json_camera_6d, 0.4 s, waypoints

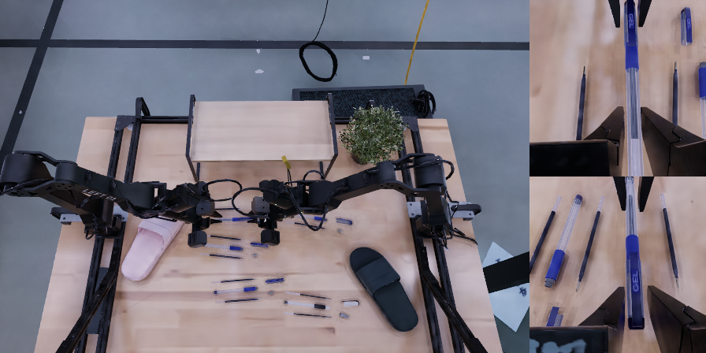R -38 119 1045, -72 30 62, -3 -92 40, 14. L -131 121 1043, 67 28 68, 4 91 -41, 9. Camera 1051, 1 -41 -91
{"right": {"position": [-0.038, 0.119, 1.045], "rotation": [-0.689, -0.269, -0.673, -0.035, -0.915, 0.401], "gripper": 0.014}, "left": {"position": [-0.131, 0.121, 1.043], "rotation": [0.737, -0.301, -0.605, 0.039, 0.913, -0.406], "gripper": 0.009}}

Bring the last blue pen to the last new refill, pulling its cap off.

{"right": {"position": [-0.015, 0.120, 1.053], "rotation": [-0.695, -0.267, -0.667, -0.034, -0.915, 0.402], "gripper": 0.000}, "left": {"position": [-0.151, 0.123, 1.044], "rotation": [0.741, -0.300, -0.601, 0.040, 0.913, -0.406], "gripper": 0.000}}
